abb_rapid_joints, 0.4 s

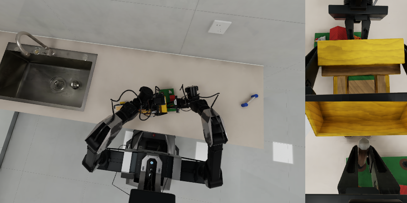R joints 19 144 -91 17 68 -68, 383 -45 96, -17 93 -33, 98 18 1, 13. L joints -34 127 -84 0 -33 29, 375 -24 164, 17 -79 -59, -98 -22 0, 95. Camera 239 20 950, 18 3 -98, 13 -99 -1
T_ROB_R: MoveAbsJ [19.0,144.5,-90.6,17.0,68.3,-68.5], vmax, fine, tool0;
T_ROB_R: g_MoveTo 13.3;
T_ROB_L: MoveAbsJ [-34.5,126.5,-83.6,0.4,-33.3,29.1], vmax, fine, tool0;
T_ROB_L: g_MoveTo 95.4;

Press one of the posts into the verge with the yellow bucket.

T_ROB_R: MoveAbsJ [19.3,144.2,-89.9,15.9,68.0,-67.6], vmax, fine, tool0;
T_ROB_R: g_MoveTo 0.0;
T_ROB_L: g_MoveTo 54.1;
